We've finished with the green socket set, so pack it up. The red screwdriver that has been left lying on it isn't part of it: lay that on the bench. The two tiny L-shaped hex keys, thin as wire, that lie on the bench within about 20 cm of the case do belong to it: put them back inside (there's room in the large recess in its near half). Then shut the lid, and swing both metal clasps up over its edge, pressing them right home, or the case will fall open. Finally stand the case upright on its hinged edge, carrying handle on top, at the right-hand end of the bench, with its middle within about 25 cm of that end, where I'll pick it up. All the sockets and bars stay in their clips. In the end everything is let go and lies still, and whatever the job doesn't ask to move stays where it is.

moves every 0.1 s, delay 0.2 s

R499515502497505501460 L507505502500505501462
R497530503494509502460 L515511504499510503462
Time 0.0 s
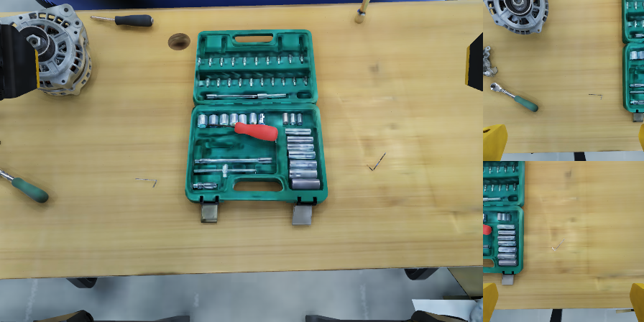C566 R565568304498588547600502500084 L430568304500589546600500501084

R496540504493513503460 L520514505499514504481
R497524502496511502479 L514507504500511504500
R498523501496513501489 L514506503501512505500
R498526504496514501500 L517508505501514505500
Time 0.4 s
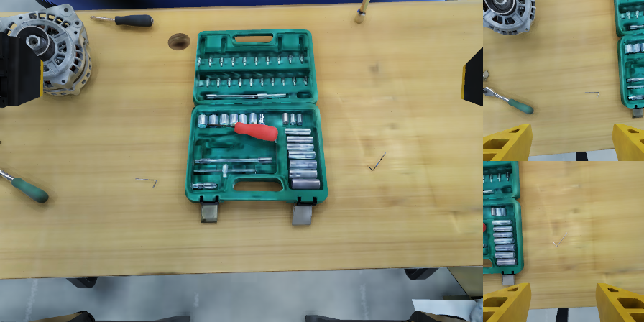C566 R564580305499592539600505492035 L435573305503590544599501490056

R496536504494516502500 L521512505500516506500
R498524503496513501500 L514507503501512504500
R498527503495514501500 L513507504501512505500
R498531505495515501500 L515509505501513505500
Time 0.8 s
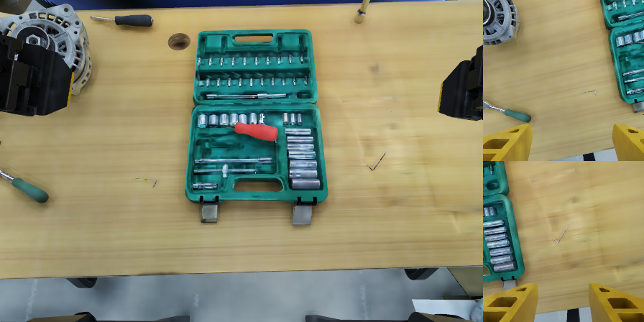C566 R563590305501594533598505481035 L440576306506590542597504478056

R497540506493516502500 L521512506500516505500
R499528504494513501500 L514509504500512504500
R498528504494513501500 L514510505500512505500
R497530506495514501500 L516513506500514505500
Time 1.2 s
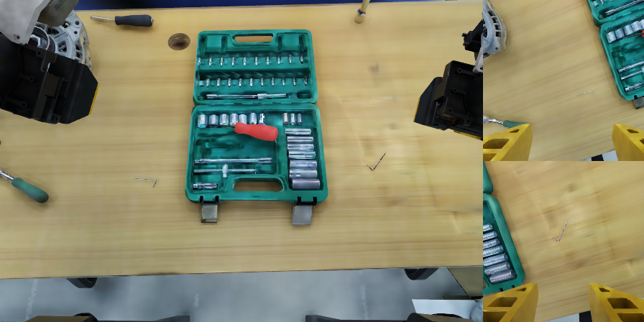C566 R562601306503597525595505468035 L445579307508591541594507465056

R496540505493516501500 L521516507499516506500
R498529503494512501500 L514512505499512504500
R498528503495513500500 L514512506499512504500
R497530506496514500500 L517512507500514505500
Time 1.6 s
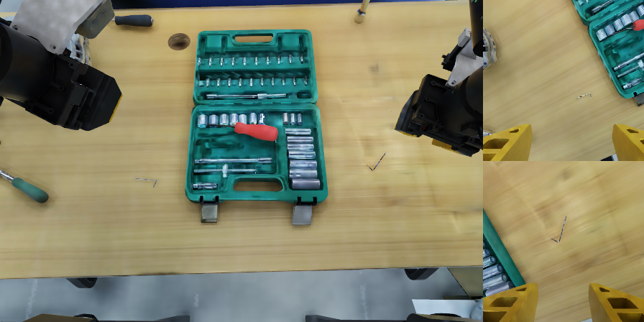C566 R561612307503599517590504456035 L451583309510592539588511453056

R496540505493515501500 L522516508499517506500
R497529502494512501500 L515513505499512505500
R497528503494512501500 L514512505499512504500
R496531506495513501500 L517512506500514504500
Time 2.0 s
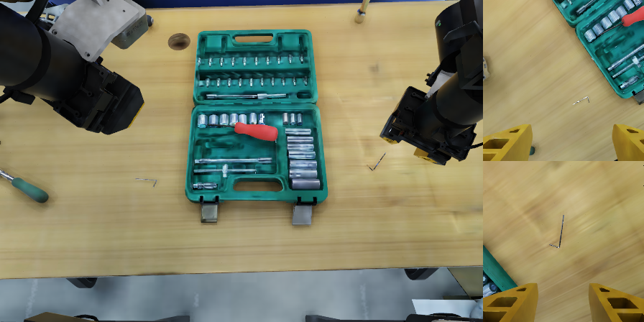C566 R560623308503600509584502445035 L456587310512592536580513442056

R494541506493515501500 L521516507499517505500
R495530501494511501500 L515513505499513504500
R496514501497507500500 L519516506499515505500
R497501503500504500500 L525518508499519506500
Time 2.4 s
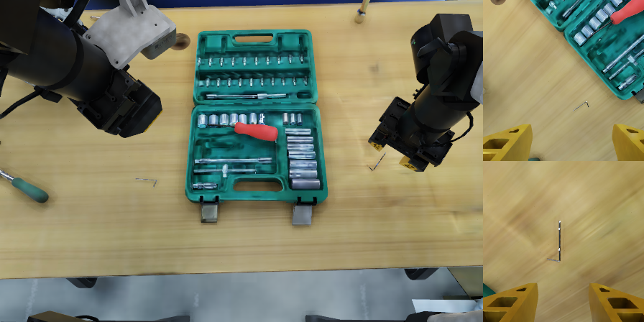C566 R559635309503600501576499435035 L461591312513593534571515431056

R497500504 L532524508498524507500
R497499504 L533527509498525508500
R497499504 L532525509499526508500
R497500504 L532525509499526508500
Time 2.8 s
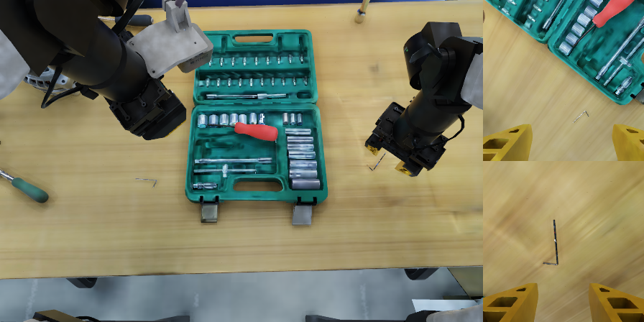C566 R559635309503600501575498433035 L470598314514595529556517419056

R497499504 L532523510499526508500
R497499504 L534521512500526507500
R497499504 L535516515501527506500
R497499504 L537513517502527505500
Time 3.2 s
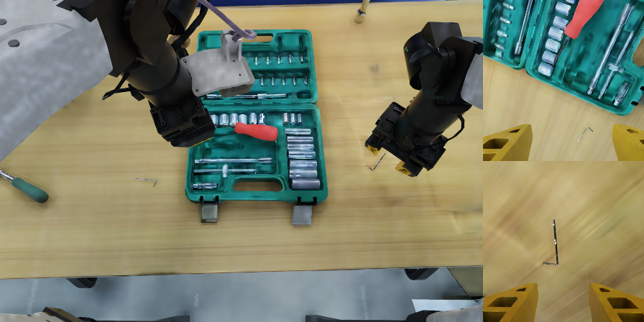C566 R559635309503600501574498433035 L479609315512597519531515406056

R497500504 L535511516503525505500
R498499504 L532510515503523504500
R499499504 L527507514503520503500
R499498504 L519501513504514501500
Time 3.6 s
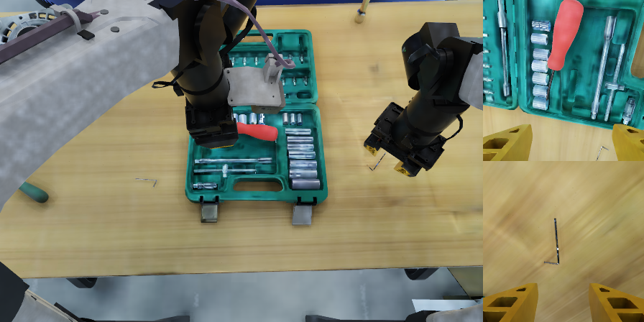C566 R559635309503600500574498433035 L489616318510599514506513401056

R499498504 L517499511503512501500
R499498504 L517499511503510501500
R500498504 L517500510503510501500
R500498504 L515502507502509501500
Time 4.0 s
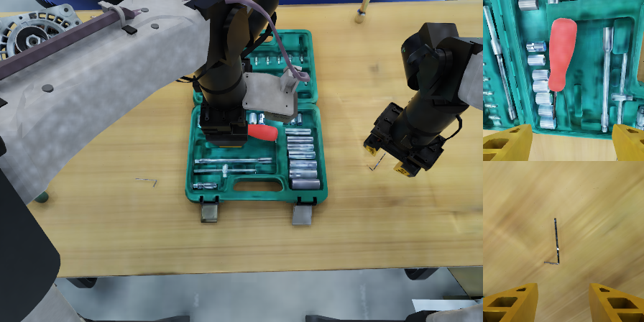C566 R559635309503600500574498433035 L493618320510599513494514401056

R500498504 L514501507502508501500
R500498504 L514499508502508500500
R500498504 L514500508502508500500
R500498504 L513499507502507500500
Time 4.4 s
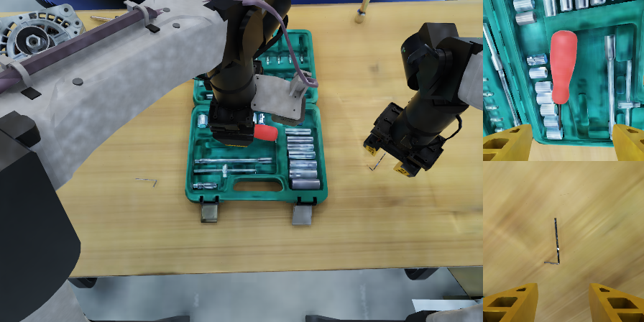C566 R558635309503600500574498433035 L495620321509599512487513402056

R500498504 L512498506502506500500
R500498504 L510497506502504500500
R500498504 L508496506502503500500
R500498503 L507496505502503499500
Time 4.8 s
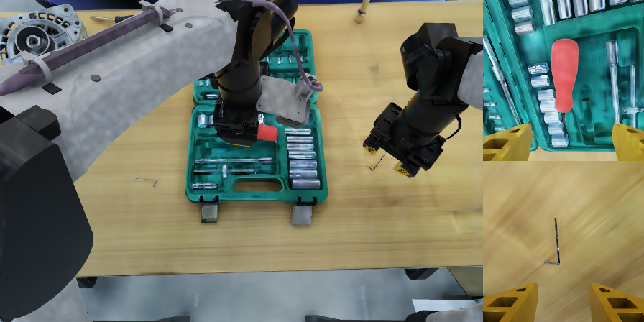C566 R558635309503600500574498433035 L497621321508599512483513402056

R500499502 L507496505502503499500
R500499502 L507496505
R500499502 L507496505
R501499502 L507496505
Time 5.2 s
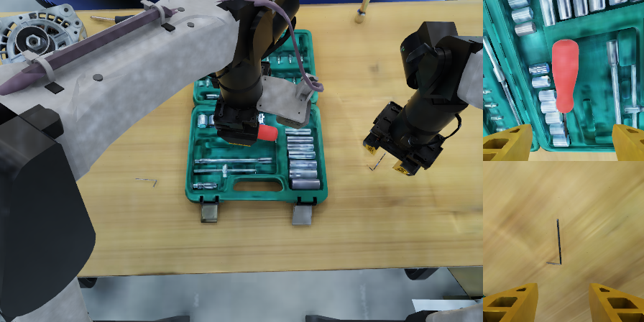C566 R558635309503600501574498433035 L497621322508599512482513402056

R501499502 L507496505
R501499502 L507496505
R500499502 L506496503
R501499502 L504498502
L502499501
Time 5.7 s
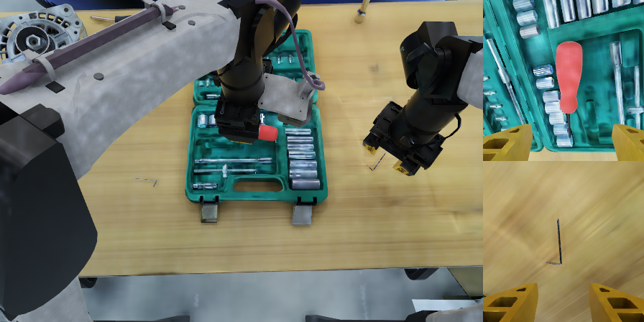C566 R558635309503600501574498433035 L498620322509599513481515403056

hold
hold
hold
hold
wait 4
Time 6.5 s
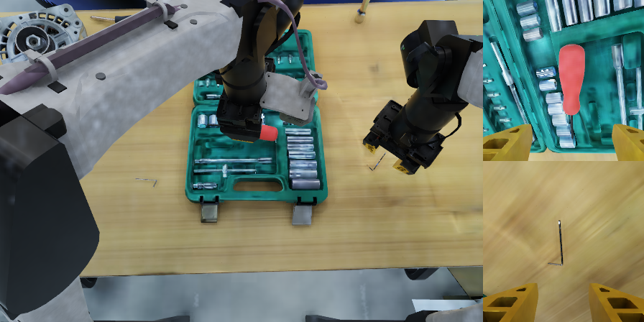C566 R558635310503600501574499433035 L499620323510599514481516403056

L503515500
L506530501500501500500
L504532498
L499542491495501504500
L500546492496502503500
L499538493497501503500
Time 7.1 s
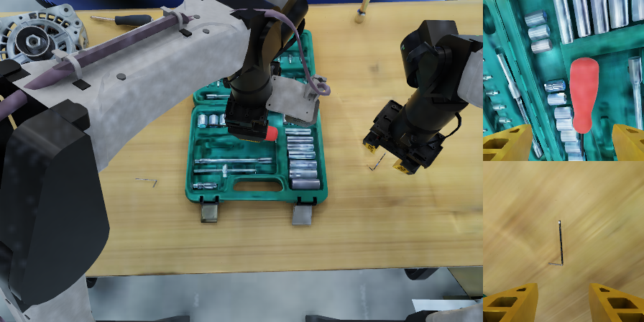C566 R558635310503600501574499433035 L502626325511598516480518404056

L495534490496501503500
L494527491497500502500
L494520492498500502500
L493516491497500503500
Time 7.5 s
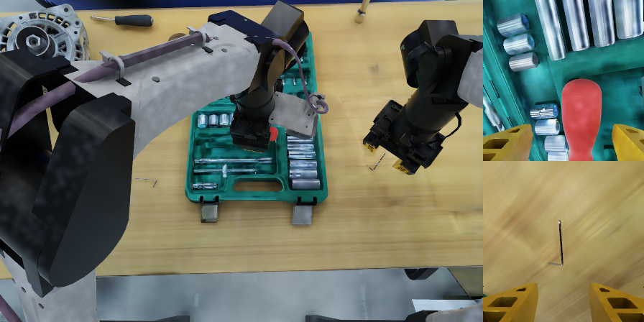C566 R558635310503600501574499433035 L503635326511598516478518404056

L493512492497500502460
L494511492498500502460
L494510492498500502474
L494511492497500502488
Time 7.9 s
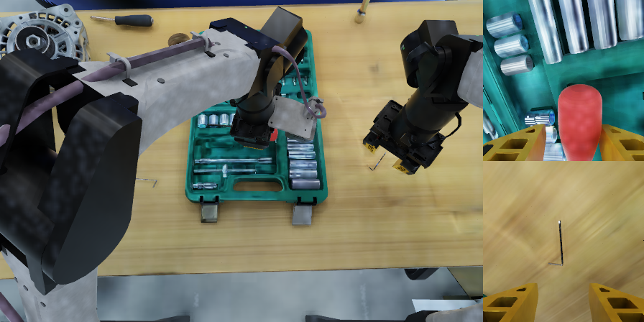C566 R558635310503600501574499433035 L503637325511598515478517404021

L494511492498500502489
L494510492498500502489
L494510492498500502490
L494510492498500502490
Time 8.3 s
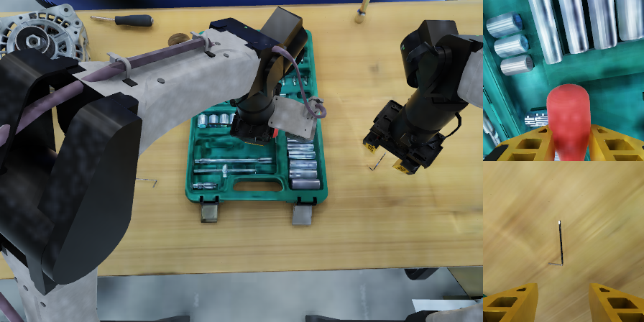C566 R558635310503600501574499433035 L503637325511598515478517404021

L493496492498500502490
L492481492498500502490
L492469494
L482466501
L474463509505499497490
L474468507505499497490
L465478506504499497490
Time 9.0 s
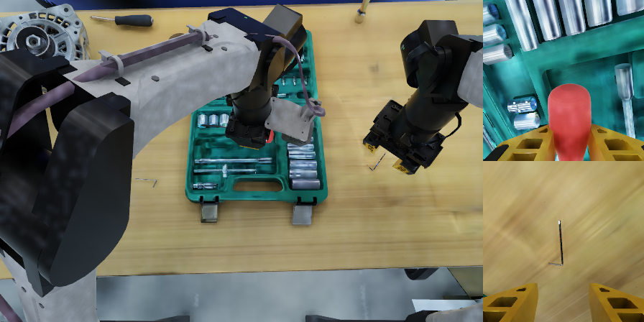C566 R558635310503600501574499433035 L499632322507599510477511403020

L460490501
L454497498
L452497498
L454495498501501498490
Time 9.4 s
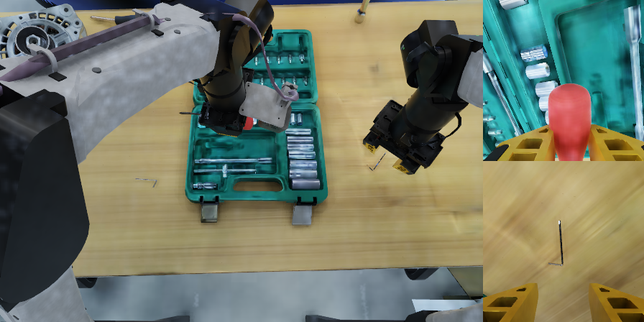C566 R558635310503600501574499433035 L487629325507599512479514403020

L455494498
L456495498
L455497497501501498490
L456497496
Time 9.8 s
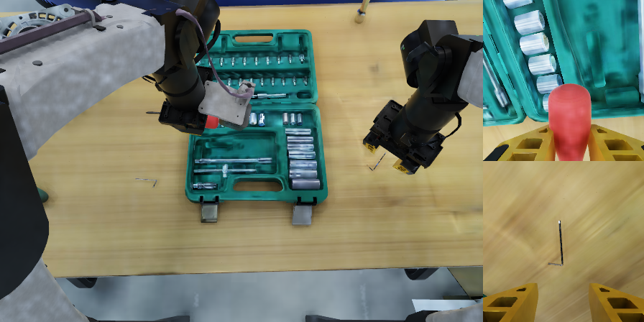C566 R558635310503600501574499433035 L472629326507599512480513403020

R500508500500499500500 L457498496
R501517499500497500500 L457499497502501498490
R501523496499496500500 L460500496502502497490
R500526488496496500500 L467509495501502498490
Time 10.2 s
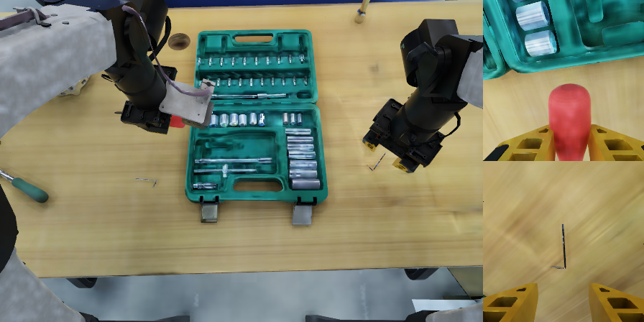C566 R558635313503600505574501433035 L457630328507599512482513403020

R499525483494496500500 L476515494501502498490
R500521484495497500500 L483518493500502498490
R500518485495497500500 L486519491499502498490
R500515485495498500500 L489517491498501498490
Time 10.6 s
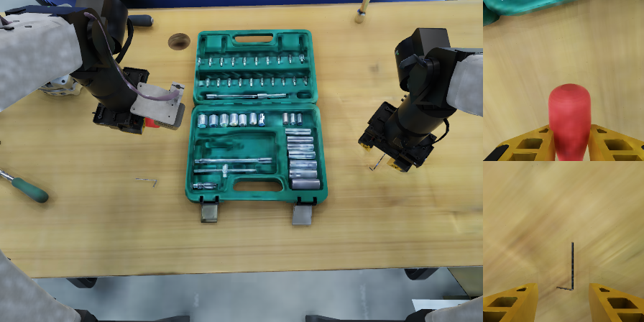C566 R558641313503600506577501436035 L447634329507599515481516403020

R500516485495498500500 L494519489497500498490
R500517485496499500500 L497519489497500498490
R500517485495499500500 L498519489497500497490
R499515484495499500500 L498515489497499498490
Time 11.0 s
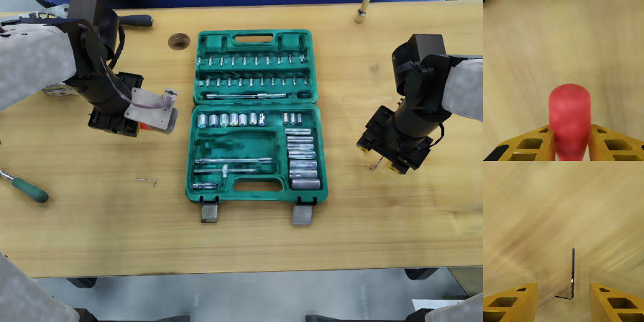C566 R558643314503600507577502437035 L445637329507598516479517404020

R500514485495499500500 L498514489497499498490
R500514485495499501500 L498515489497499498490
R499516485495499501500 L498517489497499498490
R499516484495499501500 L498517488496499498490
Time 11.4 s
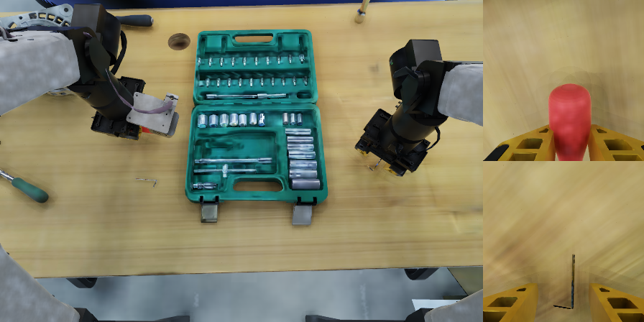C566 R559645313503600506577501437035 L445640329508598516479517404020

R499514484495499501500 L498514488496499498490
R499514484495499501500 L498510489497499498490
R499514484495499501500 L498508489497499498490
R499514484495499501500 L498508489497499498490
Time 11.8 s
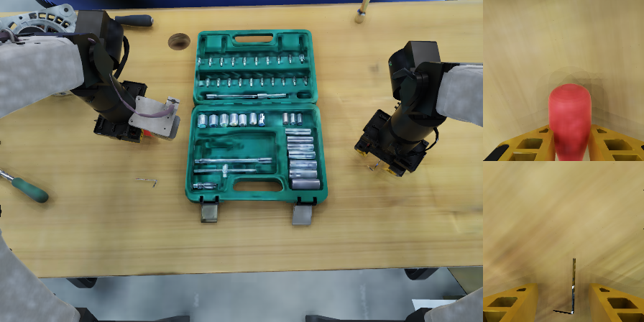C566 R559646313503600506577501437035 L445642329508599515479516404020

R499514484495499501500 L498508489498498498490
R499514484495499501500 L498508489498498498490
R499514484495499501500 L498507489497498498490
R499514484495499501500 L498506489497498498490
R499514484495499501500 L498507489497499498490
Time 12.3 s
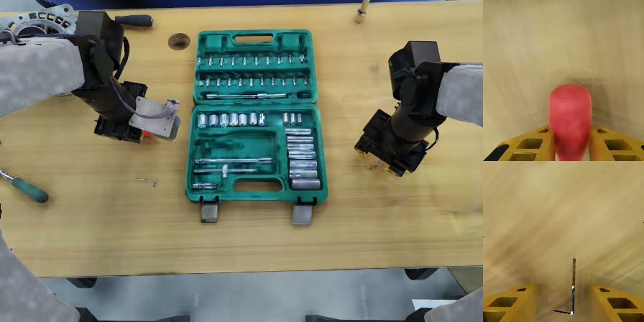C566 R559646313503600506577501437035 L445642329508598515479517404020

R499514484495499501500 L498507489497499498490
R499514484495499501500 L498506489497498498490
R499514484495499501500 L498506489497498498490
R499514484495499501500 L498507489497498498490
R499514484495499501500 L498507489497498498490
R499514484495499501500 L498506489497499498490
R499514484495499501500 L498507489497499498490
R499514484495499501500 L498507489497498498490
R499514484495499501500 L498506489497498498490
R499514484495499501500 L498506489497498498490
R499514484495499501500 L498507489497498498490
R499514484495499501500 L498507489497498498490
R499514484495499501500 L498506489497499498490
R499514484495499501500 L498507489497499498490
R499514484495499501500 L498507489497498498490
R499514484495499501500 L498506489497498498490
R499514484495499501495 L498507489497498498531
R499514484495499501495 L498507489497498498531
R498514484495499501493 L498507489497498498519
R498514484495499501493 L498506489497499498500
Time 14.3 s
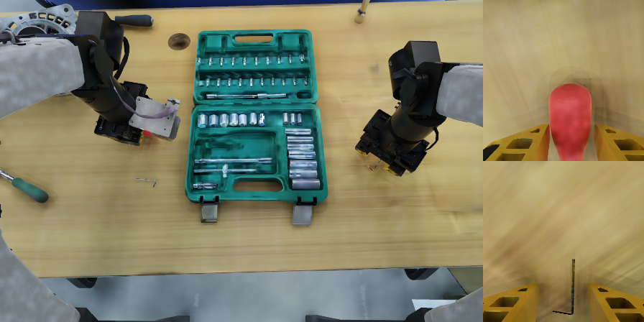C566 R559646314504600506577500437030 L445642329508598515479517404050

R497514483495499502493 L498506489497499498500
R496514483495499502493 L498505491
R496514483495499503493 L499505492
R495514482494499503493 L499505492
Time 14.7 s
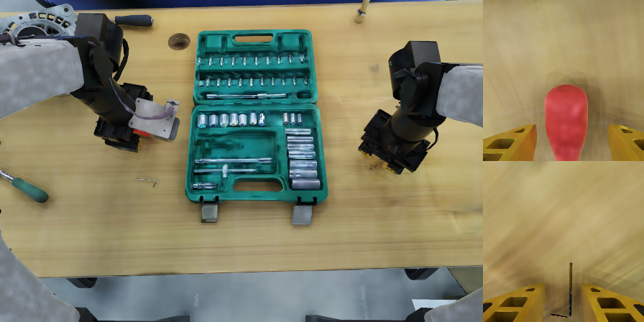C566 R560646314506600507577500437021 L445643328509599515479516404050

R495514482494499503493 L499504492
R494514482494499503493 L498504492
R494514482494499504494 L498504492
R494514482494499504495 L498504492
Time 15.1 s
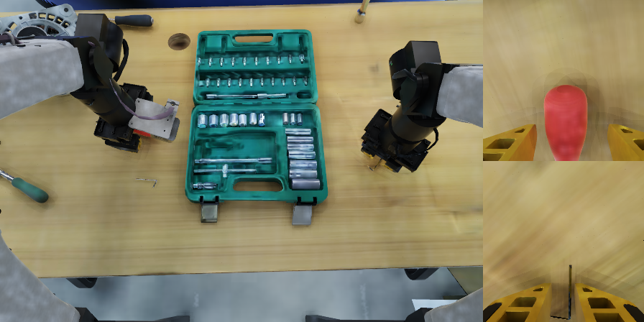C566 R560646314506600507577500437012 L445643328509599515479516404050

R494514482494499504495 L499504492
R494514481494499503495 L499504492
R494514481494499503500 L499503495
R494514481493499504500 L499502496
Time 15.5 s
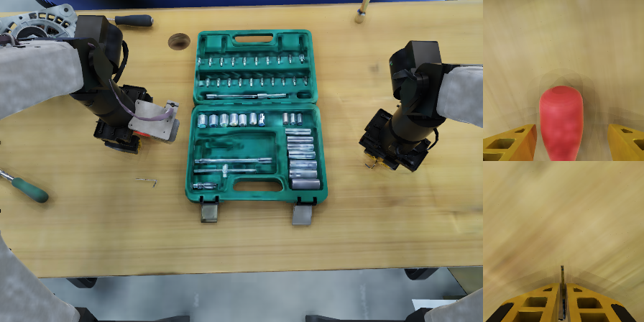C566 R560646314507599508577500437001 L445643328509599514479515403050

R494514481493499504500 L499502496
R494514481494499504500 L499502496
R494514481494499504500 L499502496
R494514481493499504500 L499501497
R494492485493499504500 L500478501
R494469490494499504500 L501456505
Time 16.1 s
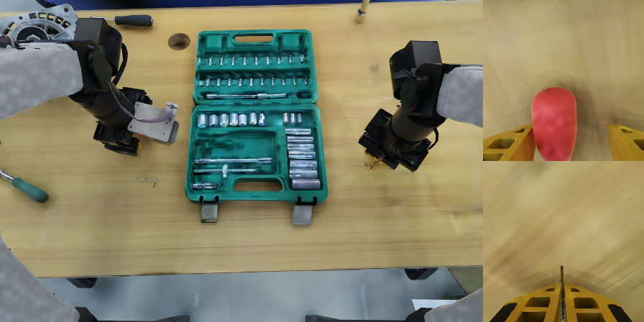C566 R560646314507599508577500437000 L445644327509599513480514403050

R489455501497499503500 L502442509503499500495
R484446518505500503500 L502434518509499500495
R471457516506502502500 L503452505508498501493
R458472510505505502500 L503473491504497503493
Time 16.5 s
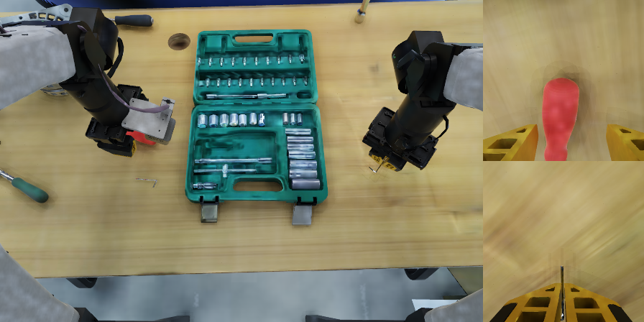C566 R559637312505600498578495437000 L445634324509599506480508402045

R458484504503506503500 L502488484500496504493
R459490501502508503500 L502499474497495505494
R458494501501509502500 L502504470497495505500
R452497500500509502500 L501504468497494505500
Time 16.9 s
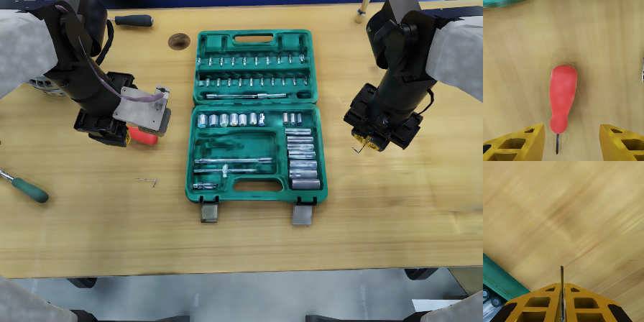C566 R547630316505600503577498436000 L445630319508600506482507402035

R466500499499508502500 L500499482500495505500
R469502497498508501500 L501500483500495505500
R466501498498509501500 L501502479500495505500
R455501499498508501500 L501505472498495505500
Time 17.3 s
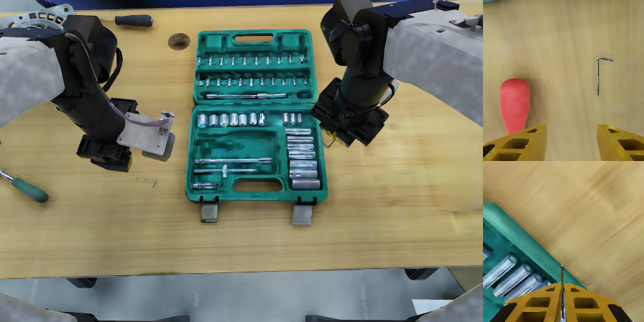C566 R536630317505600504573499432001 L445633310505600500486501401034

R468501498499507501500 L500501483500496505500
R469502498499507501500 L500497494502497504500
R466501498498508501500 L500494501503498503500
R459502499498507500500 L500493502503499503500
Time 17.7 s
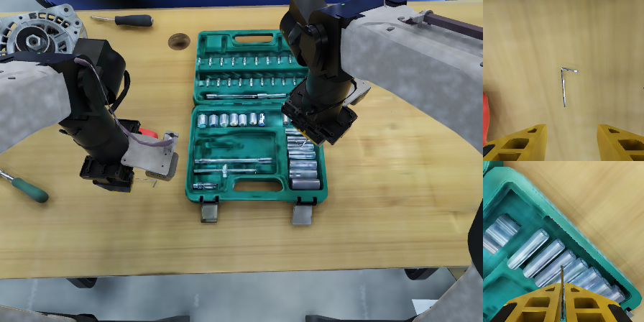C566 R524630318504600503570499428001 L446635302502600496489496401034

R469502497498506500500 L500493503503499502500
R475502496499507500500 L500493503504500502500
R479501497499506500500 L500493503504500502500
R478501497498505500500 L500494503503500502500
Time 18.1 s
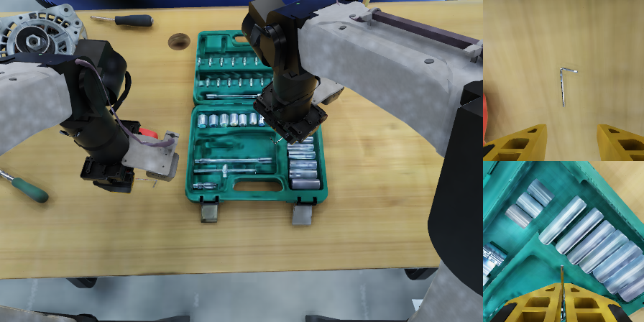C566 R513630319504600503567499425001 L446635302502600496490496401034

R481502496498504500500 L500494502503500502500
R485502495498504500500 L500494502503500502500
R487502495498503500500 L500494502503500502500
R488501495498503499500 L500494502503500502500
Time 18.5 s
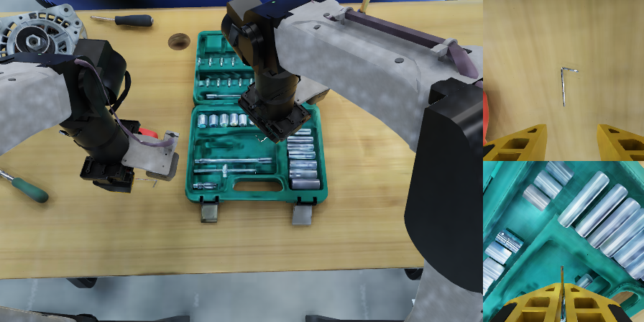C566 R507630320504600503564500423001 L446635302502600496490496401034

R488502495498502499500 L500494502503500502500
R488502494 L500495502502499502500
R489502495498502500500 L500498501
R493502494
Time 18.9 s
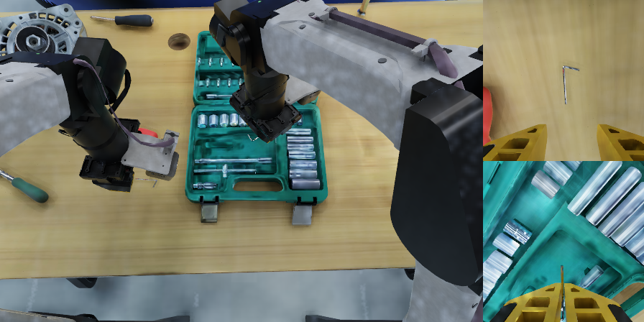C566 R504630320504600503563500422001 L446634303501600498490498401034

R495502494
R497502494
R497502494
R497502494
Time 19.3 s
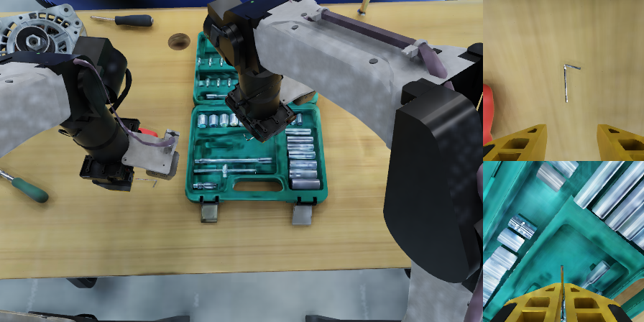C566 R503630320504600503561500421001 L446634303500600498491498400034

R497502494
R497501494
R497501495
R497501496
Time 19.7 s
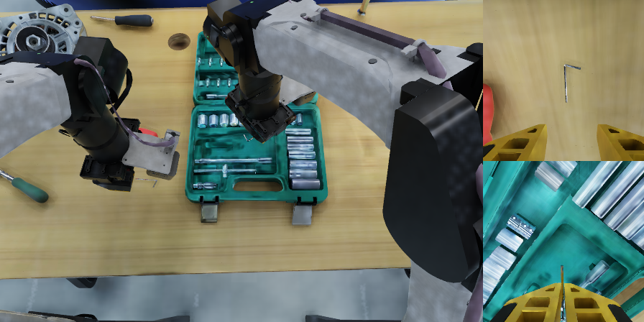C566 R503631320505600502561499421001 L446634303500600498491498400034

R498501497
R498501497
R498500497
R498501497
R498500497
R498500497
R498501497
R498501497
R498500497
R498500497
R498501497
R498501497
R498500497
R498500497
R498501497
R498500497
R499514495 L504510499
R499527494 L508521496
R502535490 L508527493
R506538484495500497500 L505531486496499501500
